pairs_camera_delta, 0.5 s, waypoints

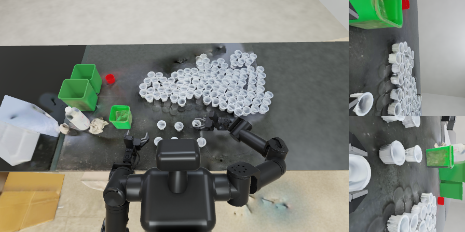R 144 50 1267, -87 -1 49, 26 -86 44, 53. L -218 91 1162, 13 -73 67, 99 11 -7, 107. Camera 1195, -2 -46 -89

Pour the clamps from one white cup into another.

R: position x=-1 y=-5 z=-13 rotation rx=+0.2 ry=+0.0 rz=-0.1 grip=-9
